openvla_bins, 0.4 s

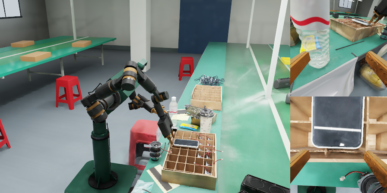R 167 262 1591, 40 89 21, -25 33 -91, 72. L 128 127 1982, 61 47 -64, -76 12 -63, 72. Base. Camera 897, 0 -94 -34

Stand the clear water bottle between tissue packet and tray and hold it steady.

126 111 123 128 128 128 255 128 128 128 128 128 128 255 128 128 128
